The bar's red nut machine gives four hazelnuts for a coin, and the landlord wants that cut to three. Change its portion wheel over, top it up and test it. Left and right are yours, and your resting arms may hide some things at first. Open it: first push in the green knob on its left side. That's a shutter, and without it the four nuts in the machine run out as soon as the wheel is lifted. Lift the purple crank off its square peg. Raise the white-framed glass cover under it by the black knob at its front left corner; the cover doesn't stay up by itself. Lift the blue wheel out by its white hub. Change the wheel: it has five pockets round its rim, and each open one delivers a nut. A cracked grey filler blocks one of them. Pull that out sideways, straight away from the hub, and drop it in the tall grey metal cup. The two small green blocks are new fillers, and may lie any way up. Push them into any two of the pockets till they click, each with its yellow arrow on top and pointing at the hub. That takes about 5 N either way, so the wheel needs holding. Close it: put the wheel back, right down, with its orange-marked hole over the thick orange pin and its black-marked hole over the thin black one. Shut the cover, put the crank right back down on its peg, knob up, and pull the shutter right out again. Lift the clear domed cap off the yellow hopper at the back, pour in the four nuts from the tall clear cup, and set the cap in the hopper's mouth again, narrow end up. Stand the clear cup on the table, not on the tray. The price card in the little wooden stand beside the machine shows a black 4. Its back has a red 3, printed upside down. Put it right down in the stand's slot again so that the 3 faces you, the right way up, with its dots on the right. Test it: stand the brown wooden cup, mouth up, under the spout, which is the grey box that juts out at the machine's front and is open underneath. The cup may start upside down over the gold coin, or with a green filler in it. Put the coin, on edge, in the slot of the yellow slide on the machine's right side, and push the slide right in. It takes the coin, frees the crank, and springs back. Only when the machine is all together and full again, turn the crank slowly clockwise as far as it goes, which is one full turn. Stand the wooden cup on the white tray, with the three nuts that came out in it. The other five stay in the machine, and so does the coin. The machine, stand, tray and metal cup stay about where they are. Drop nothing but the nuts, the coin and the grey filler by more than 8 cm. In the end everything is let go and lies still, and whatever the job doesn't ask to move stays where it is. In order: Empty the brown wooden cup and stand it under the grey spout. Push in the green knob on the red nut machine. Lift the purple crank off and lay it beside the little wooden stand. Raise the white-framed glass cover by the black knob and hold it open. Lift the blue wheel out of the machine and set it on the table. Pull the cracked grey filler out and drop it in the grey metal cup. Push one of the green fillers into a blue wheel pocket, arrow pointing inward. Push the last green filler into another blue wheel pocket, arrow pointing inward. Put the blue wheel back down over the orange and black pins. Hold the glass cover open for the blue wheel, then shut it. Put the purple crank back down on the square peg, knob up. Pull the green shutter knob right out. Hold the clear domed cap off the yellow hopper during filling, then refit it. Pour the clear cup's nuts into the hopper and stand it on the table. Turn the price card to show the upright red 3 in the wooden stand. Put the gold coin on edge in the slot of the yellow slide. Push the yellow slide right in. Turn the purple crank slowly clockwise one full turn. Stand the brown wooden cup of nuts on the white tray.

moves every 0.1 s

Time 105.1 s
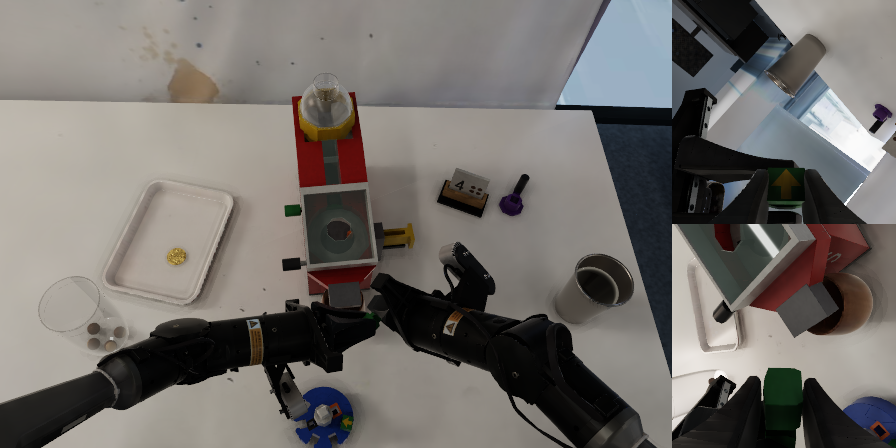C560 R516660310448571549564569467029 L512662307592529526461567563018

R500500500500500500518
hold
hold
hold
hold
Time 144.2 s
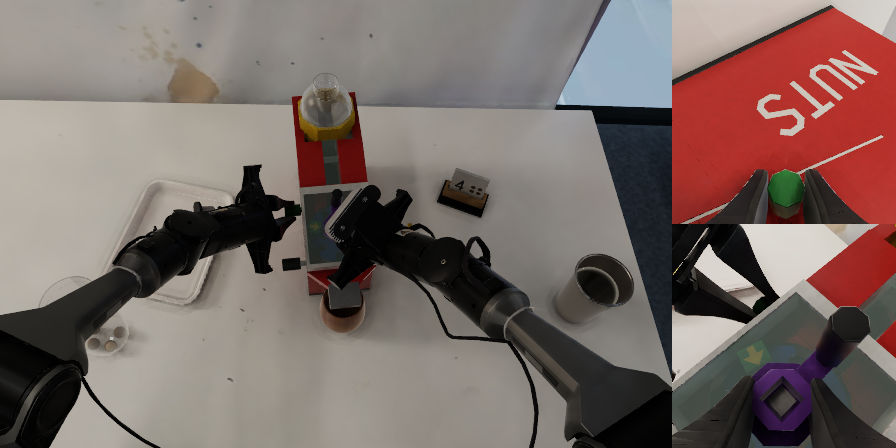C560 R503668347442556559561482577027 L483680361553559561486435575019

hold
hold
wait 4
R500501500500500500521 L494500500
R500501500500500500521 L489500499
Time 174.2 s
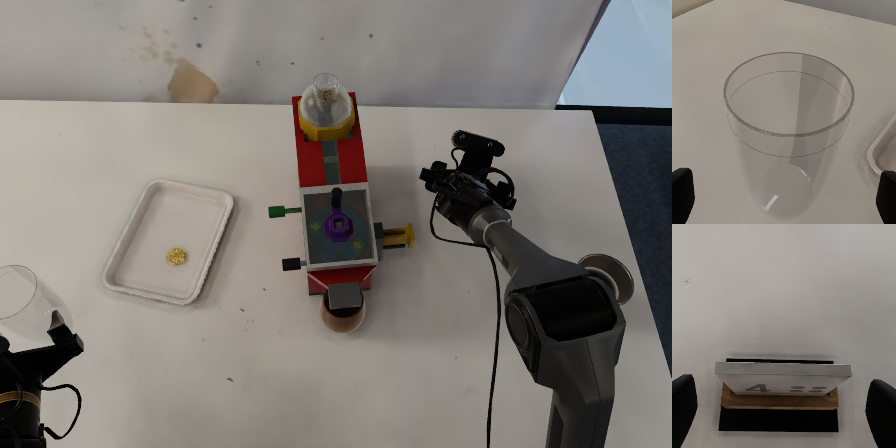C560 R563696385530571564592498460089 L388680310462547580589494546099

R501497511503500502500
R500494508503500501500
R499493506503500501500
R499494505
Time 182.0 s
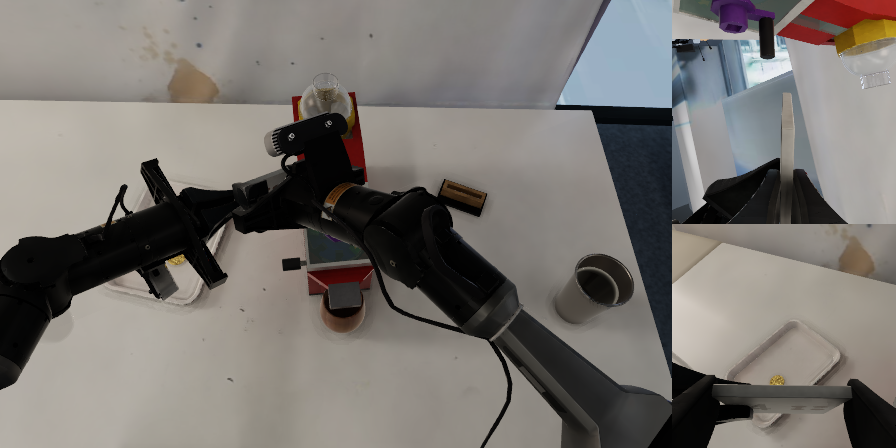C560 R480627337435549559575530559065 L473632335574527561442481579006

L500500500500500499495
L500500500500501500495
hold
hold
hold
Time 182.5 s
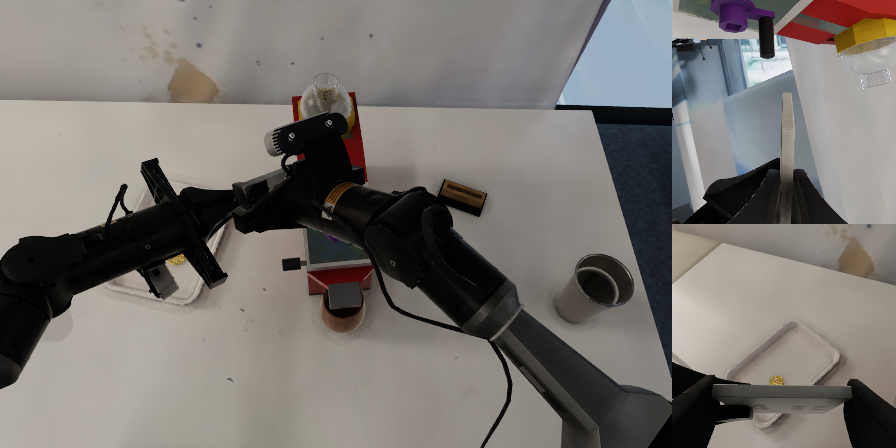C560 R480627337435548559575529559065 L473631335575527561442481579006

hold
R500500500500500500525
R500500500500500500525
R500501500500500500517
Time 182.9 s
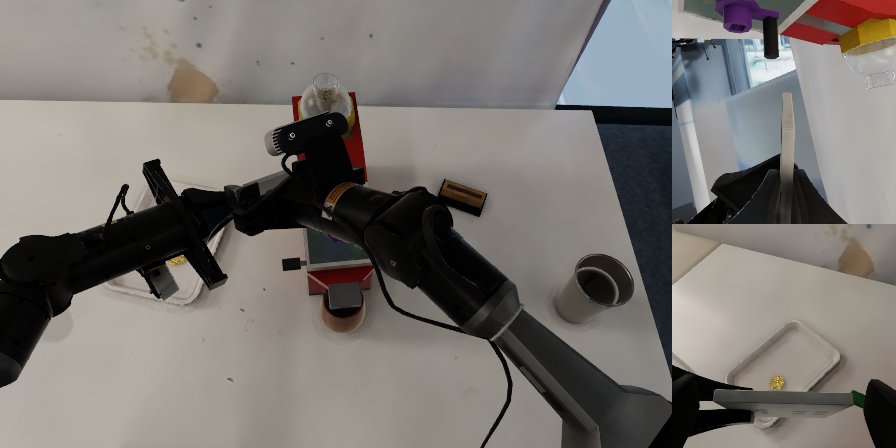C560 R480627337435548559575530559088 L474632335575527560443482580006

hold
hold
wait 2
R507496493
R515491487
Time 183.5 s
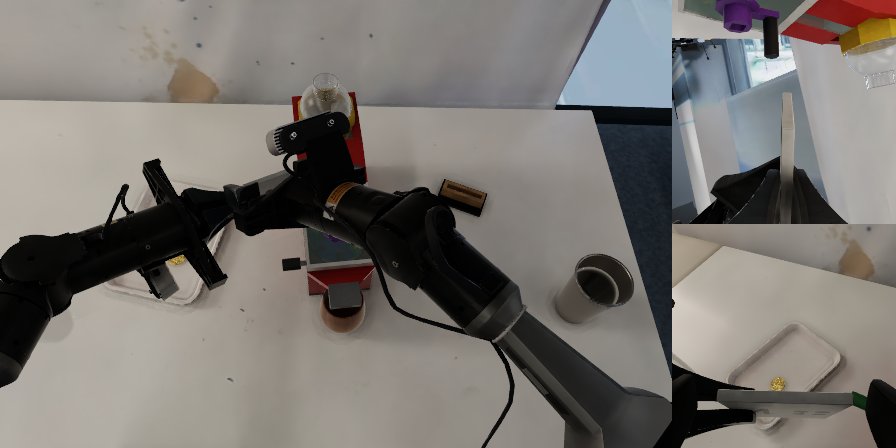C560 R480625336435547559575530559089 L474632335575527560443482580006

R522487481
R525488478
R522493482498500498500 L500500500508502506495
R518497487498500497500 L500500500515505512495
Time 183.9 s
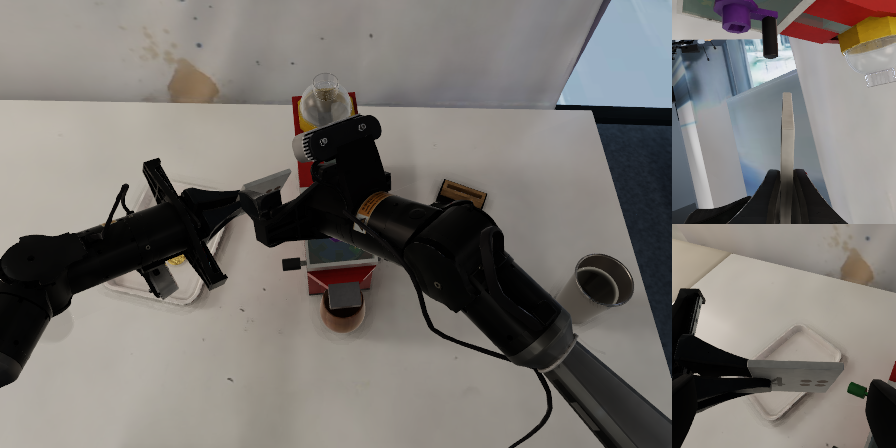C560 R486618329433545560574531560089 L474632335576527560444478580006

R512503493498500497500 L500500500528509522495
R507507497498500497500 L500500500537513529495
R504509500498500497500 L500500500546516537495
R503509501498500497500 L501500499551518540495
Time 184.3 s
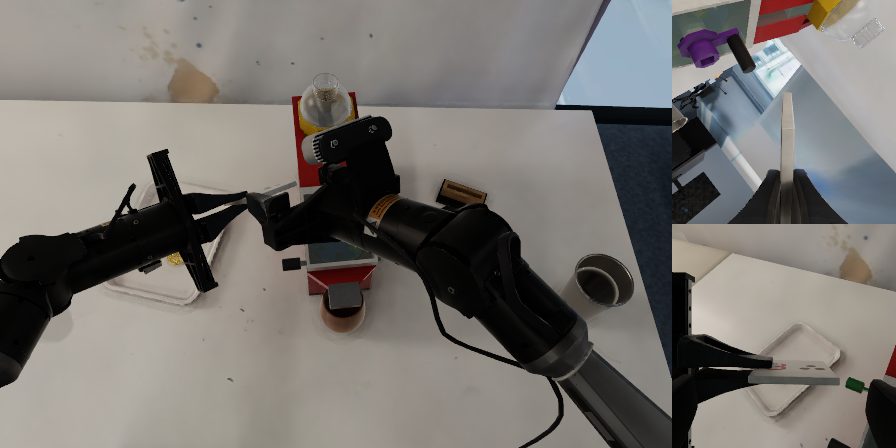C560 R488617328434545559574531559089 L473632335577526559471432568006

R503509500498500497500 L501500499553519542495
R503509500498500497500 L501500499554519543495
R502507500498500497500 L501500499554519543495
R501504501 L500500499554519543495
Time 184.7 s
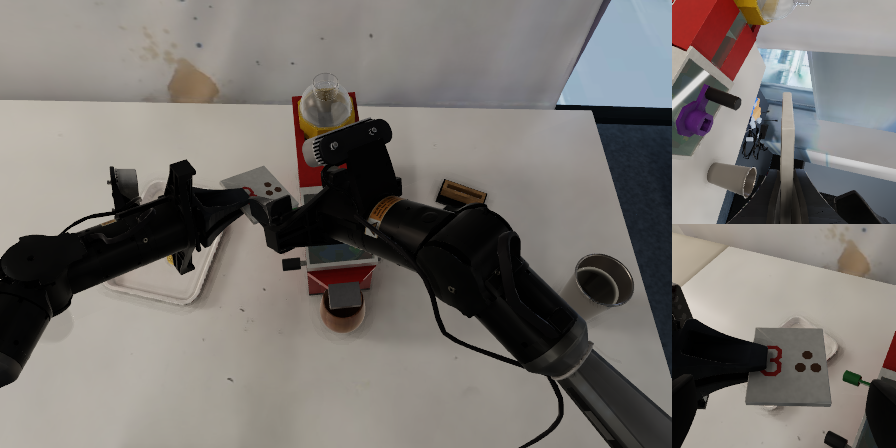C560 R489619328434548558575531559089 L473632335578526557520403516006

R500502501 L500500499554519543495
L501500499554519543495
L501500498554519543495
L501500499554519543495
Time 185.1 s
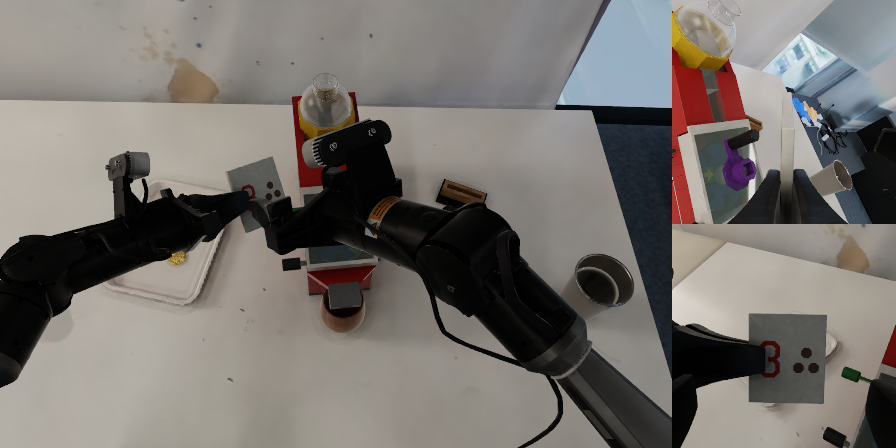C560 R489619328435549558575531559089 L473632336579528555554426460006

L501501499551518540495
L501500499547517537495
L501501499539514531495
L501501498533512526495
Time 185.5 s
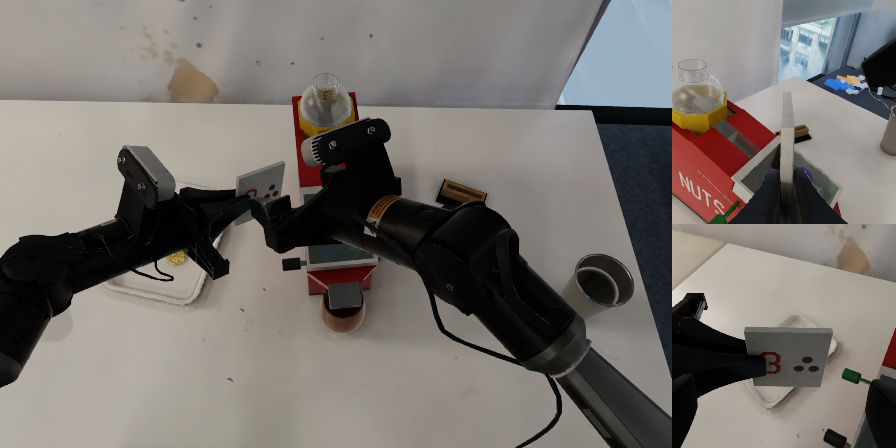C560 R489619328435548558575531559089 L473632336578530555560490420006

L500501499525509519495
L501501499519507514495
L500501499510503508495
L500502499504501504495
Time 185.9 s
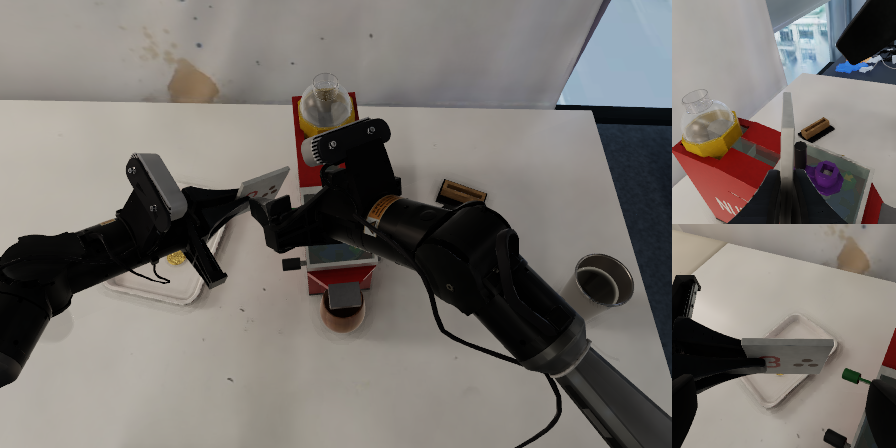C560 R489619328435548558575531559089 L472631337578530555553516417006

L500502499
L501502498
L501502498
L500502499
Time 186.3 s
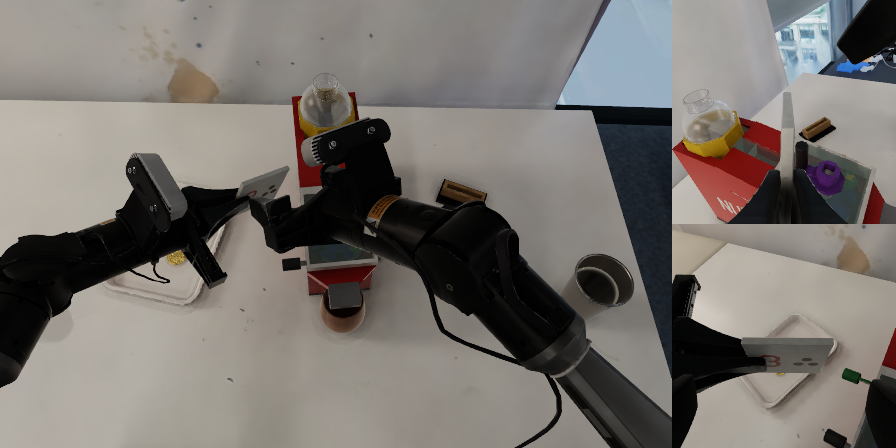C560 R489619328435548558575531559089 L472631337577530556553516417006

L500502498
L501502498
L501501498
hold
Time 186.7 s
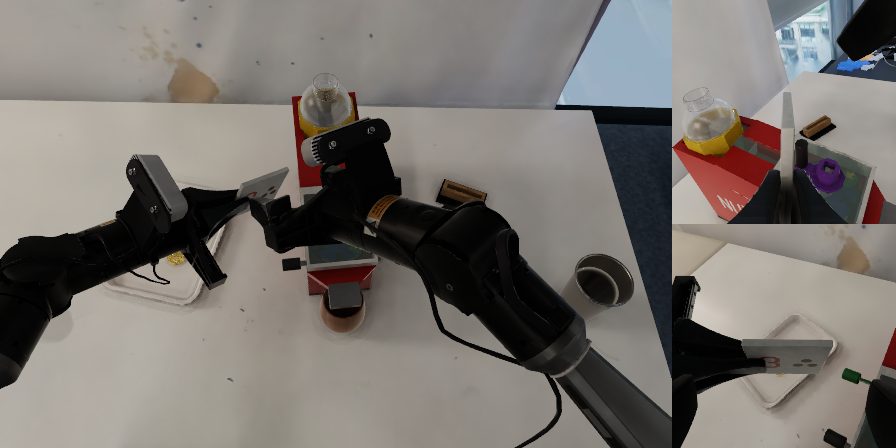C560 R489619328435548558575531559089 L472632336577531556553517417006

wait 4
R494506507
R488511514501499500500
R482515520
R478515523
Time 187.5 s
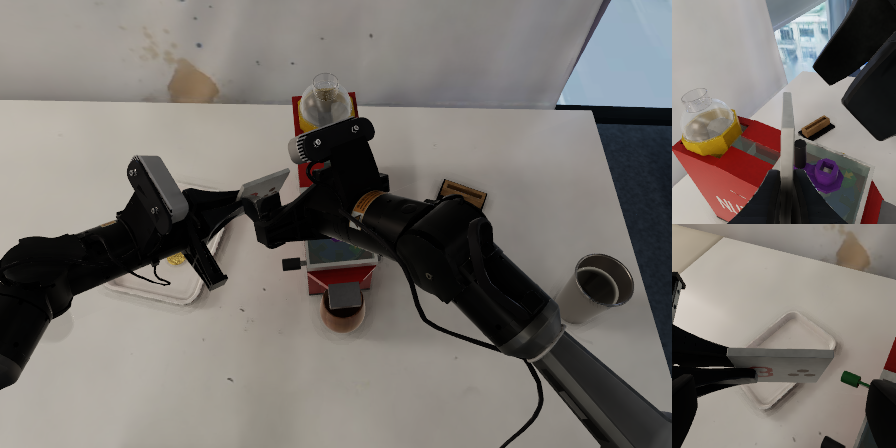C560 R485624332435550558575529559089 L472632336577531555553517417006

R479511519
R481507516
R488502509501499503500
R493497504501499503500
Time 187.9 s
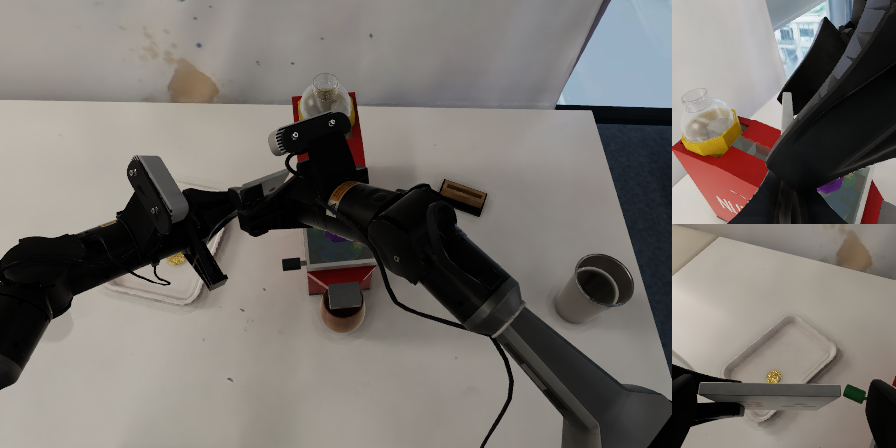C560 R481628338436550558576529559089 L472632336577531556553517417006

R496495500
R497495499
R498495500
R498496500
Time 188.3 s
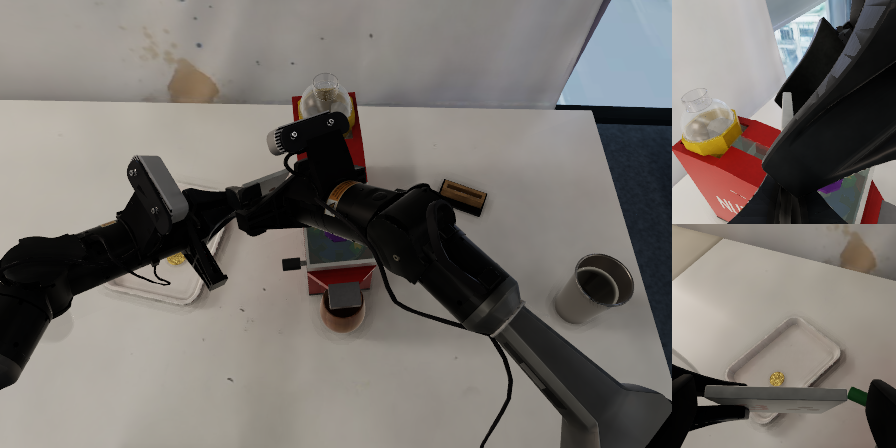C560 R480628337435550557575530559089 L472632336577531556553517417006

R498496500
R499498500
hold
hold
